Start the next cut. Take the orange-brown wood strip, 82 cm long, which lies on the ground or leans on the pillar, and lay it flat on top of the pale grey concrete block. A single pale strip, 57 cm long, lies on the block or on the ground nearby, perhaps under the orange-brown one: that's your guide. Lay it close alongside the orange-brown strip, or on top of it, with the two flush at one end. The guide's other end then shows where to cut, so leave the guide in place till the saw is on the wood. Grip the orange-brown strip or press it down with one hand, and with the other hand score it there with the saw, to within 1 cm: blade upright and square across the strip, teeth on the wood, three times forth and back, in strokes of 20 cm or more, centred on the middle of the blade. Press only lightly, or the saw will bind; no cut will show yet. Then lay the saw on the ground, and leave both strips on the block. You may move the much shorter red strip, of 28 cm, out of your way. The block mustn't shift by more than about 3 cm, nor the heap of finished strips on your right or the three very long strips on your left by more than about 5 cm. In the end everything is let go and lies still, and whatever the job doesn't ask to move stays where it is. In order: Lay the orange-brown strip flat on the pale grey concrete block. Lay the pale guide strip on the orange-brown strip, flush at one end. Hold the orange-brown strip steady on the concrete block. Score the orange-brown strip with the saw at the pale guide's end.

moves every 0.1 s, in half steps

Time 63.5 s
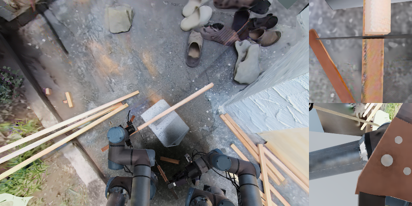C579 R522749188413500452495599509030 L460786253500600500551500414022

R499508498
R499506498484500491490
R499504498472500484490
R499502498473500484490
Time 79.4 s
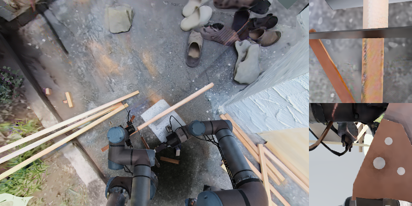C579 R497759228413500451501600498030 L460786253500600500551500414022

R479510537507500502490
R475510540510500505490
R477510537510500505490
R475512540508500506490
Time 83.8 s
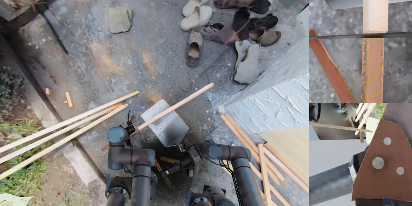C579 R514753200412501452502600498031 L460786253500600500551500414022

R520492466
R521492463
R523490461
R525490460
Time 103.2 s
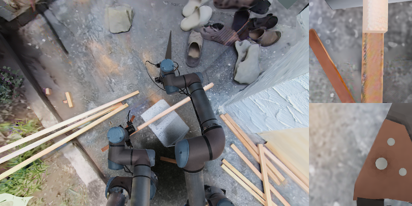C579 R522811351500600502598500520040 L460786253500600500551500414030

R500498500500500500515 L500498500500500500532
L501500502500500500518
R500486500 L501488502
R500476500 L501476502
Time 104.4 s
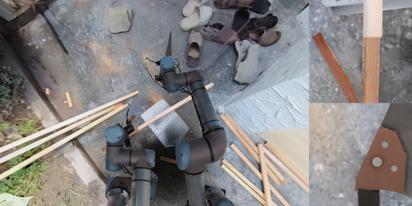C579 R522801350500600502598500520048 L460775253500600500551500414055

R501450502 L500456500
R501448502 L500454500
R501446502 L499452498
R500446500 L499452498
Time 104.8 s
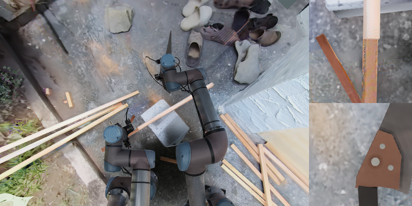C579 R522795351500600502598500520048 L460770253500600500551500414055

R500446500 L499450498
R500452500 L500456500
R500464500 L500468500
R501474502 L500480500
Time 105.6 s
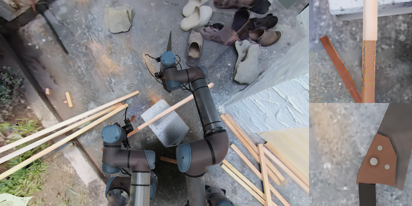C579 R522789351500600502598500520048 L460763253500600500551500414055

R500494500
hold
hold
hold
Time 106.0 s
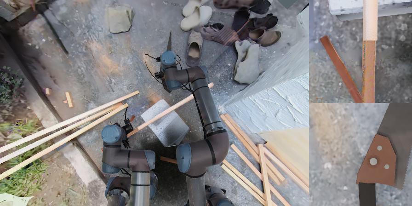C579 R522788351500600502598500520048 L460763253500600500551500414055

hold
hold
hold
hold
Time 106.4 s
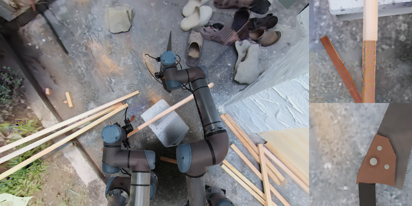C579 R522788351500600502598500520048 L460763253500600500551500414055

hold
hold
hold
hold
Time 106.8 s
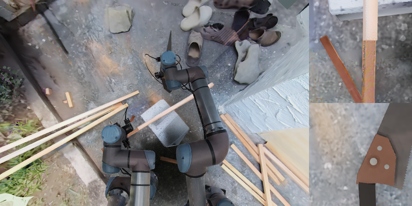C579 R522788351500600502598500520048 L460763253500600500551500414055

hold
hold
hold
hold
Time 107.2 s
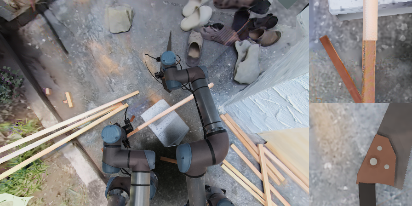C579 R522788351500600502598500520048 L460763253500600500551500414055

done
